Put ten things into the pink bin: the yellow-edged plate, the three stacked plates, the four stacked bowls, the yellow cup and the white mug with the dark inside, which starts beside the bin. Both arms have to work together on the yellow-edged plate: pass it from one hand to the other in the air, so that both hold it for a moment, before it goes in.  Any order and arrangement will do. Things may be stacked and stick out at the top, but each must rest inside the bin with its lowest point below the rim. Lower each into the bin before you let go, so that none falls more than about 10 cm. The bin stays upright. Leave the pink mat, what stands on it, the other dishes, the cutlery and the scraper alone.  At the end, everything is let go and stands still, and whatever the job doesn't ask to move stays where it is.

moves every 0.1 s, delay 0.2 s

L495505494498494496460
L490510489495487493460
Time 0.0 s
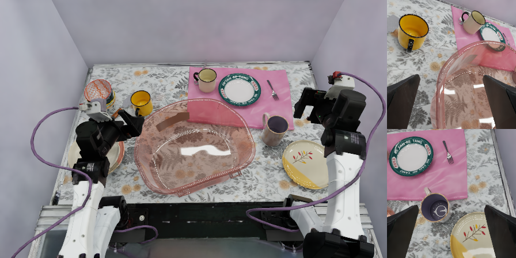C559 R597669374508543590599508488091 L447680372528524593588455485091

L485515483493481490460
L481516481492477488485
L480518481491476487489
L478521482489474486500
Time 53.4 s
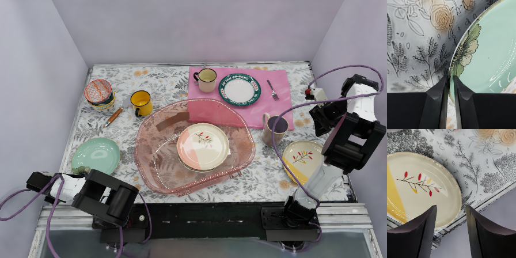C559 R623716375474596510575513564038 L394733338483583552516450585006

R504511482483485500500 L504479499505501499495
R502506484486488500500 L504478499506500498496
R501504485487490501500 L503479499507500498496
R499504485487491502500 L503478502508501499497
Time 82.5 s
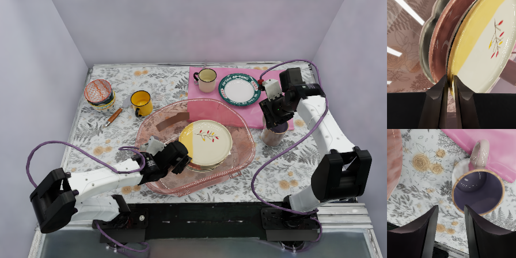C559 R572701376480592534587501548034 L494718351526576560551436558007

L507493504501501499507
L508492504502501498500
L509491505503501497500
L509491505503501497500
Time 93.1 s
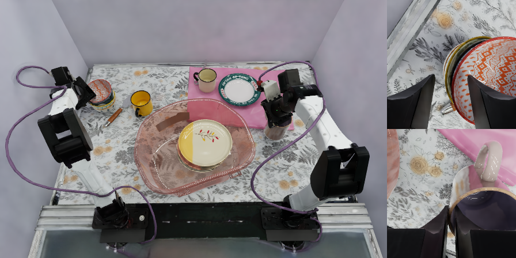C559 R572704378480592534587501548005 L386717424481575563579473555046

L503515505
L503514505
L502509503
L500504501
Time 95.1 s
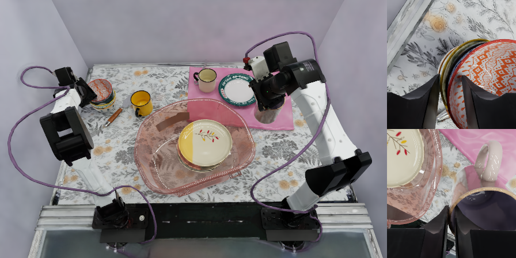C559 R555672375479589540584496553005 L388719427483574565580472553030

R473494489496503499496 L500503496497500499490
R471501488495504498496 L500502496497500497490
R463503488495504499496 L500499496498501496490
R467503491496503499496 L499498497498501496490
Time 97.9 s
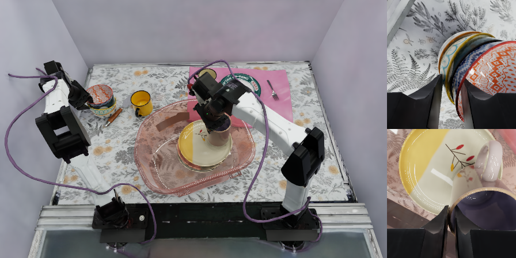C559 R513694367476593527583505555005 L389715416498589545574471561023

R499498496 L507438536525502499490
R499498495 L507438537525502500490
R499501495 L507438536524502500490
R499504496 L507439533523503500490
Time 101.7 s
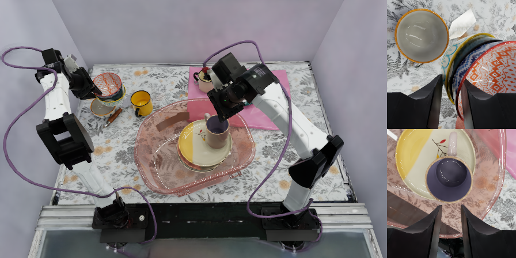C559 R526675369473590534583504556024 L406694414518581555585459533023

R543494493499492501519 L541464471503522497490
R536495494499494501500 L538464474504519496490
R535493493500493501500 L540461473505520496490
R534493491500491502500 L540460472505520496490
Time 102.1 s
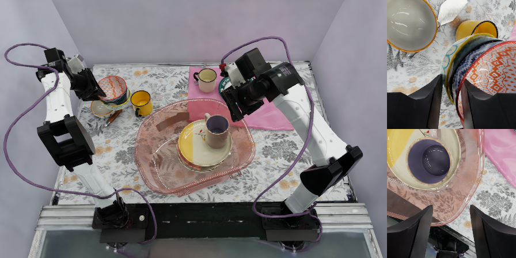C559 R541671369471588536581503559050 L413692408527582550589459520023

R540493491500491502500 L542459469505522496490
R534495492500492502500 L538461472504519495490
R532495491500491502500 L543462468504521494490
R531495491500490503500 L546463463503523494490
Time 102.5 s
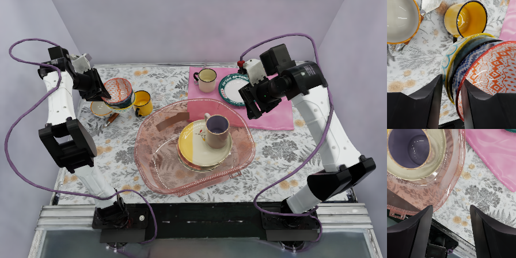C559 R553667369469587539579501561050 L420687403534582546591458508023

R530497492499491503500 L545465463502523494490
R521499492498493503500 L550465458502524493490
R505499490498492503500 L552467456502525492490
R495500491498492503500 L549470457501523492490
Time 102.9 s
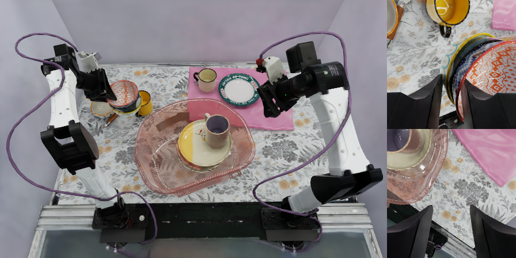C559 R563666369468586540578500563050 L427684399540582541591458495023

R494499492498495503500 L551475453500524492490
R495499493498496503500 L552480451498525492490
R495499494498497503500 L547484453498523492490
R496499495498498503500 L548491449496524492490
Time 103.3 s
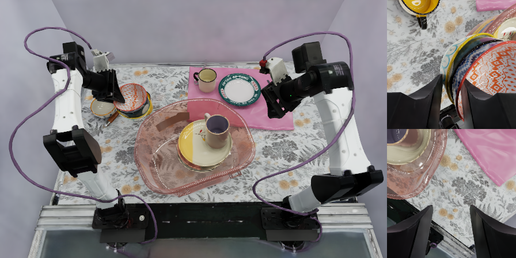C559 R564666368466586538575500566050 L438679392547581535588458477023

R497499497 L547496447495524492490
R499499498 L541498451495522493490
L541502451495523493490
L540506451496523493490
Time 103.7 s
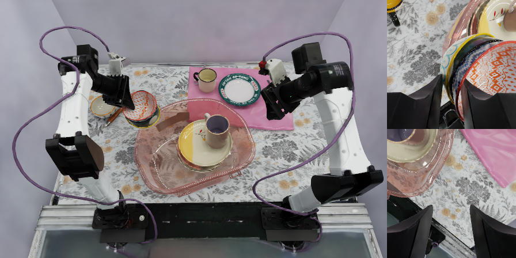C559 R563666367463586535573503568050 L448679384553581525582459460023

L535507454496521493490
L536509454497522493490
L535510456498523493490
L531509460498521494490
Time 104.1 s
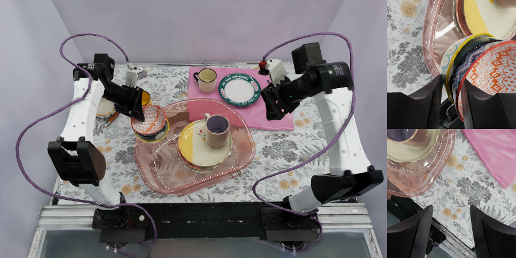C559 R562666366462586535573504569050 L457684374556582513573459446023

L532512457497522494490
L531514457496522494490
L528513459496520494490
L528516457495521495490
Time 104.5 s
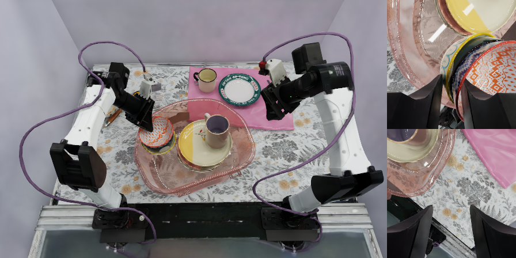C559 R562666366462586535573504569050 L465691366557582503561461431023

L528518457496521495490
L526517458496520495490
L523522458495519496490
L520525462495518496490
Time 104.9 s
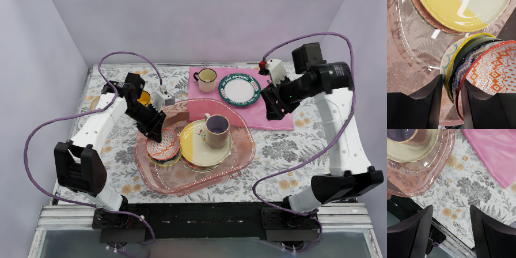C559 R562666366462586535573504569050 L471698360557582495549462422023

L517527464496517496490
L513527469495515497490
L509523474495512497490
L505519478495509497490
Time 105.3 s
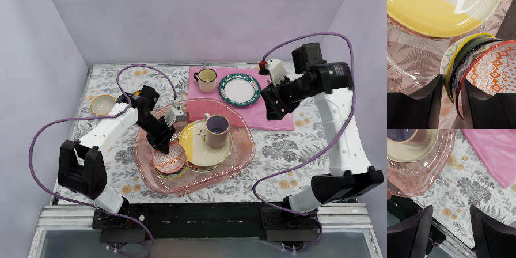C559 R562666366462586535573504569050 L477710352555583486534463414023

L503518479494507497490
L502512478492506498490
L501510478491505498490
L501509478491504498490
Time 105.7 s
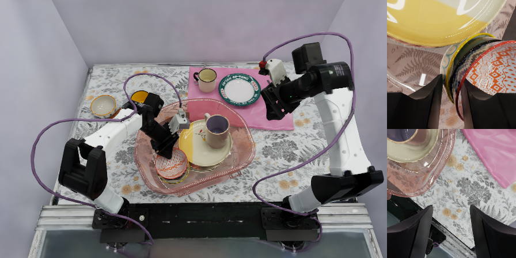C559 R562666366462586535573504569050 L478715352555582487530465411023

L500511478490504498490
L501512478490504499490
L501510478490504499490
L501511479490504499490
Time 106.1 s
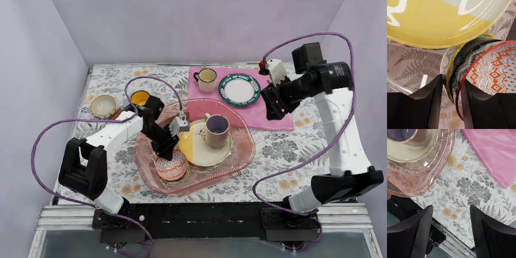C559 R562666366463586535573504568050 L478718352555582487529466411023

L501512479490504499490
L501511479490504499490
L500511479490504499490
L500511480490504499490
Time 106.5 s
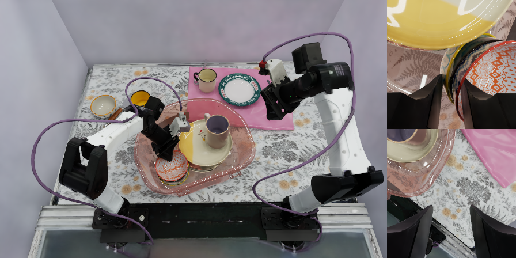C559 R563666366463586535573503568050 L479718352556582487529466411023

L500511480490504499490
L500510480490504500490
L500511480490504500490
L499510481491503500490
L498509482492503501490
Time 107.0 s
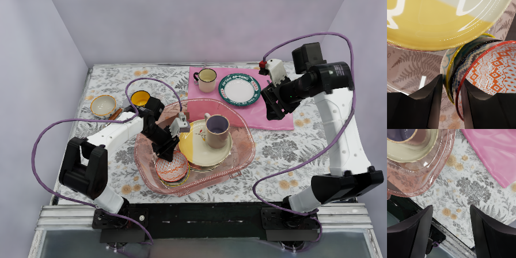C559 R563666366463586535573503568050 L479719351557581485528464411023

L497508483493503501490
L496507485493503502490
L495507486494503503490
L494507486494503503490
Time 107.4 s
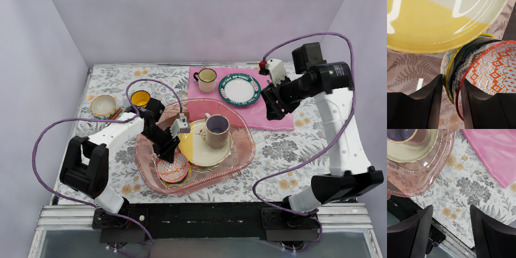C559 R563666366463586535573503568050 L480719350559579483527461412023

L494506487495503504490
L493506489496502504490
L493506490496502504490
L493506490496501504490
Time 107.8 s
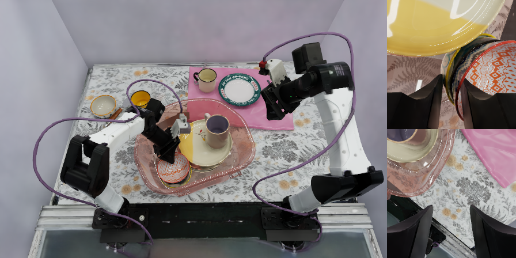C559 R563666366463586535573503568050 L481720349560578482525460412023

L493505491496501505490
L492505491497501505490
L492505492497501505490
L492505492497501505490
